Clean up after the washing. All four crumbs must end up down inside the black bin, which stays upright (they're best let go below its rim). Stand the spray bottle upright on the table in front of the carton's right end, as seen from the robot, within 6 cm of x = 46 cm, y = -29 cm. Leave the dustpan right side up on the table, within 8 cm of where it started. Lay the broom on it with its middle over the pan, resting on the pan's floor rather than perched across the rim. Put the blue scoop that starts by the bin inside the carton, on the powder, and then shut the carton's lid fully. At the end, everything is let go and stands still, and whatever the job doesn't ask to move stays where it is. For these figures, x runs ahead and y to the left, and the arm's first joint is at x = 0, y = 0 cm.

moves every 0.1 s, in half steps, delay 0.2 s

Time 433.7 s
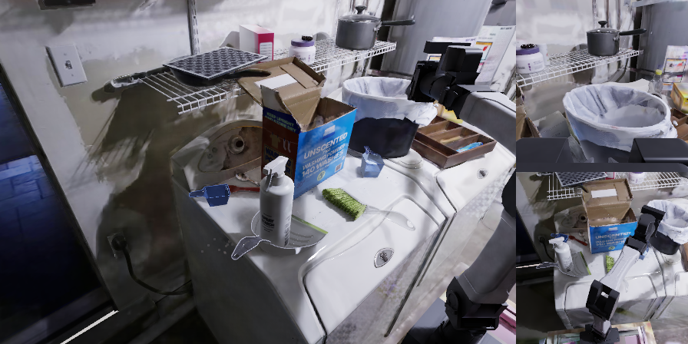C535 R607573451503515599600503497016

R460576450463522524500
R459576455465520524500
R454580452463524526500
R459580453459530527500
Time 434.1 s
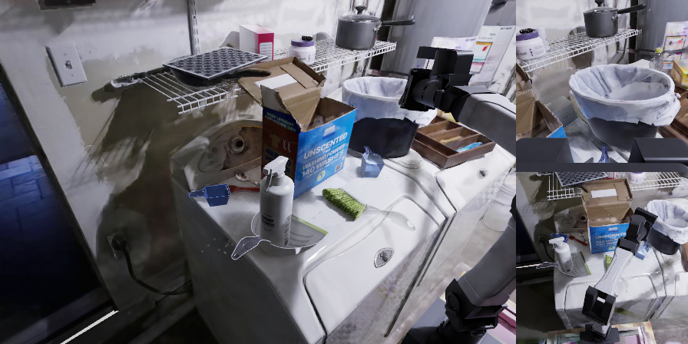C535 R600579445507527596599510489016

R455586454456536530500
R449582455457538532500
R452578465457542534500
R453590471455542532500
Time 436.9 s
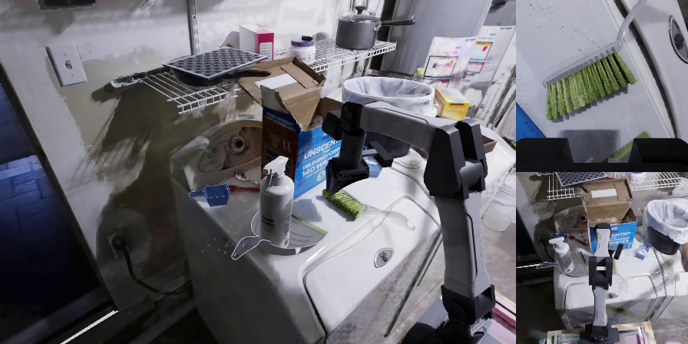C535 R552635415504600505515504401017

R471570501489504505500
R473566501489504505500
R475562500489504505500
R476560496488504503500
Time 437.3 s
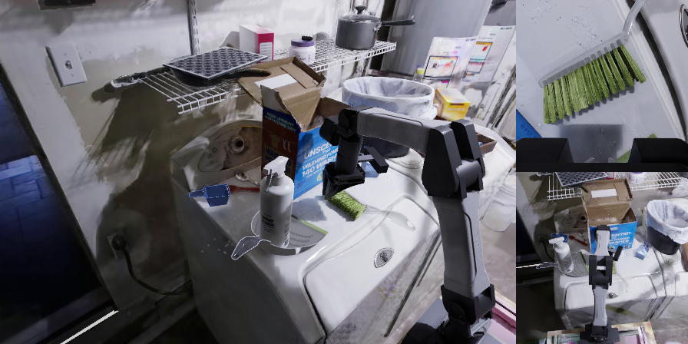C535 R551640416503600505514505401017

R478562495488504503500
R478562493486504504500
R480558493486504504500
R480552493486502504500
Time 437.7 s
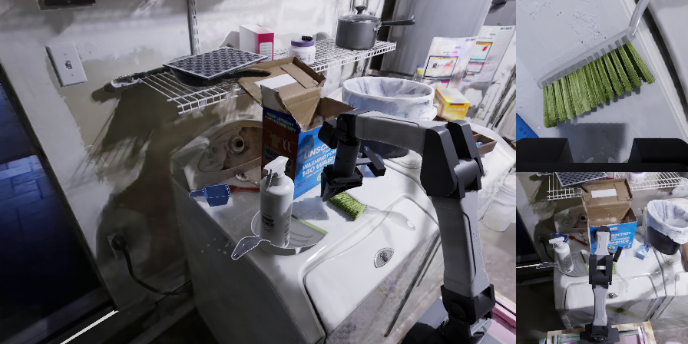C535 R551642417502600505514505401017

R481546490488502503500
R483544490488502501500
R482544488486502502500
R482542488486502502500
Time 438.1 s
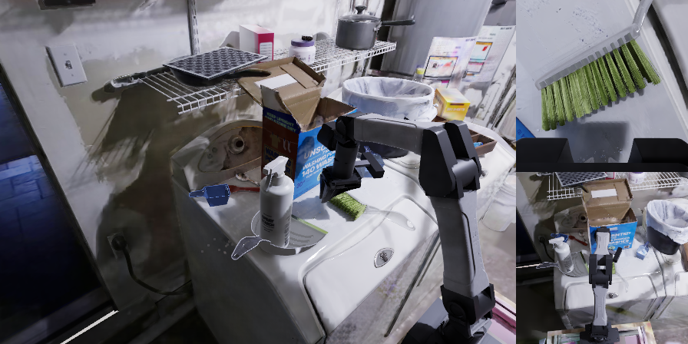C535 R550644417502600505514505401017

R485536489488502501500
R490520492494502502500
R495504497
hold
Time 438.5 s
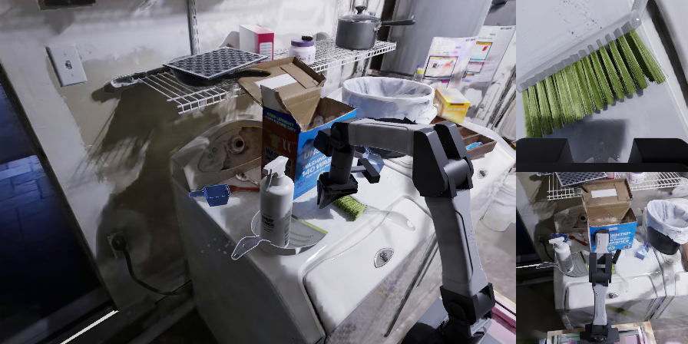C535 R548649416502600500513499401017

R501496502
R501496502
hold
hold
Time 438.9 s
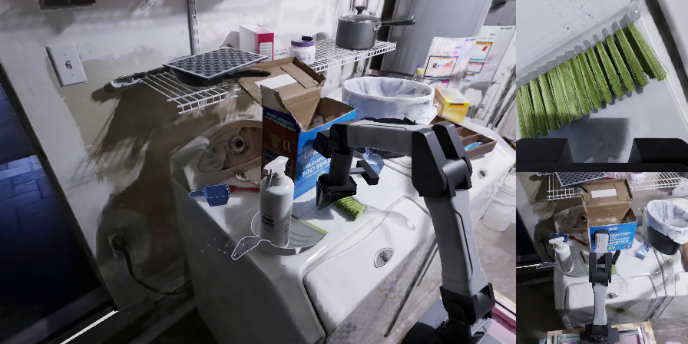C535 R548649416502600500513499401017

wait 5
R504506501
R509514502
R511518501
R512516505
R508508508
R506508509
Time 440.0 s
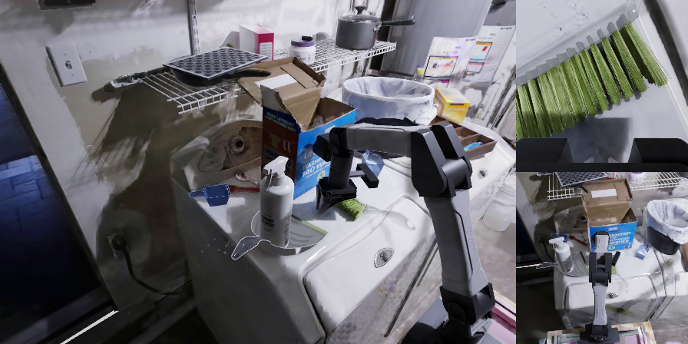C535 R549653415502600498513498401017

R506510509
R506512509
R506506509
R506504509
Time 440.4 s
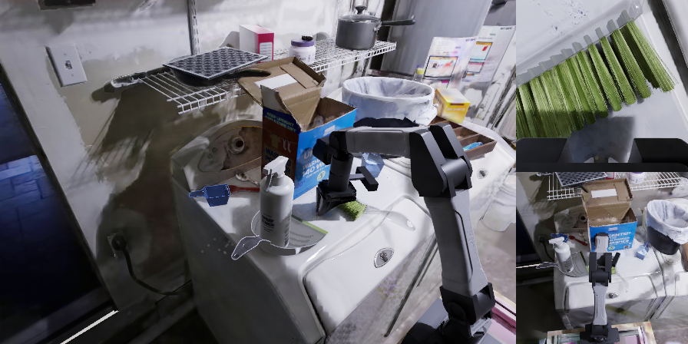C535 R549655415502600499513499401017

R506504509
R506504509
R506504509
R506504509
R506504509
R504504507
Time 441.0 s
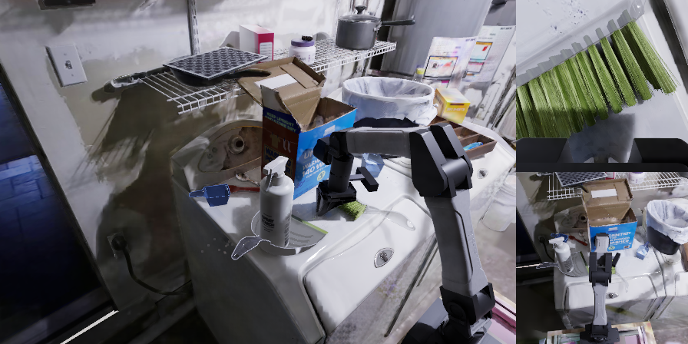C535 R549655415501600499513499401017

R504504507
R504504507
R504504507
R504504507
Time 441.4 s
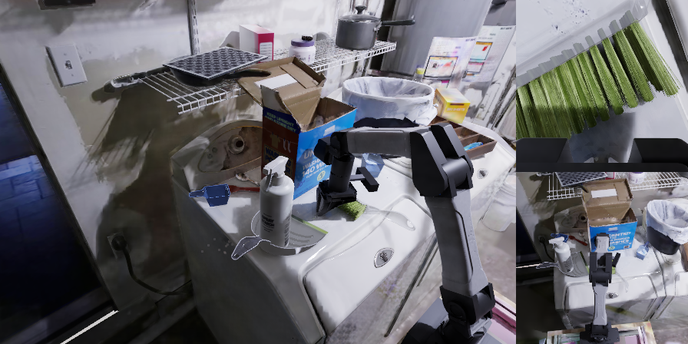C535 R549655415500600499514499401017

R504502507
R503502505
R503502505
R503502505
R503502505
R503502505
R503502505502502499483
R503502505502502499483
R502502508501502498493
R501502498
hold
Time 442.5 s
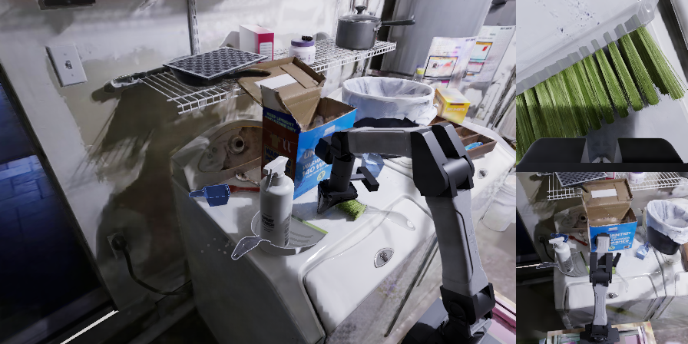C535 R549655416500600500514500401002

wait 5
R504456493
R508410490
R522374490506492492498
R533356485510482489498
R550370479512472482498
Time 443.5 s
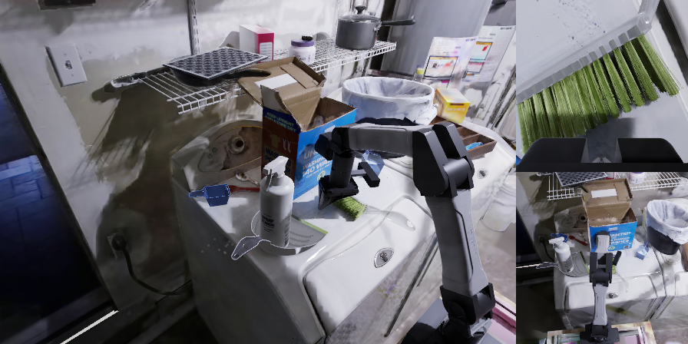C535 R550646420504600506512506401002

R560376478517464477498
R565388481521460476498
R564396485522456474498
R562402490524456473498
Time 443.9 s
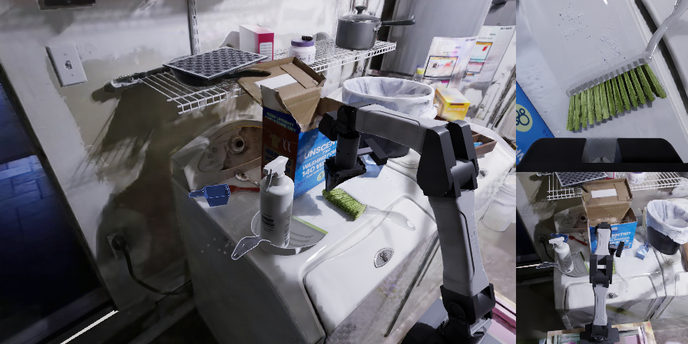C535 R558633423515597519525514404002

R559404497525454475498
R558404500526454475498
R555402506529454476498
R554406509531454475498
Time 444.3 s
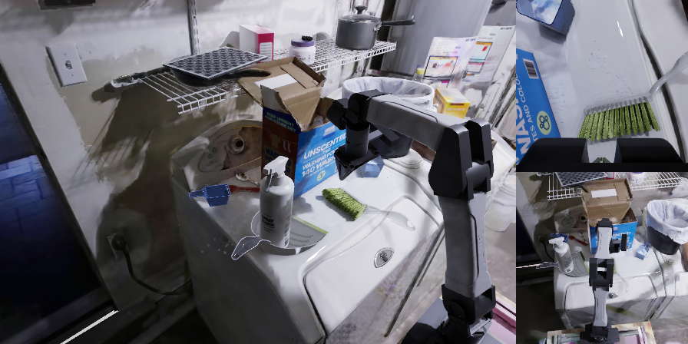C535 R566625425524592531541519411002

R553416507528452474498
R551422507528452474498
R550422510528452472498
R547418513530452474498
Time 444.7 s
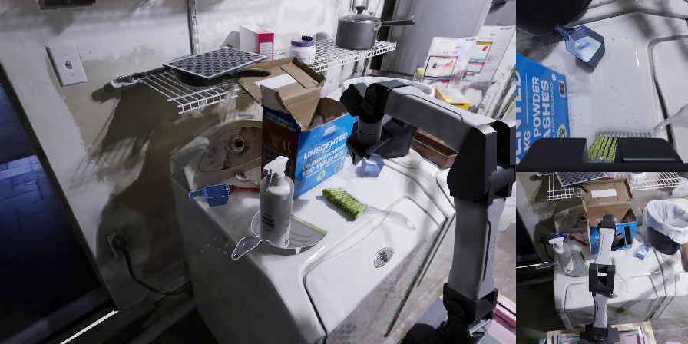C535 R575615429529582550559526423002

R543414516532452473498
R543414516532450473498
R541414516534450471498
R539414517534450471498
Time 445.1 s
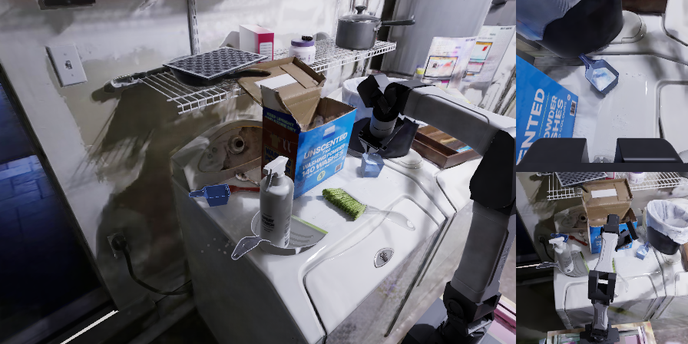C535 R584607433530569565574526438002

R536414518534448471498
R532414519534446471498
R527414518534444471498
R524414521533442469498
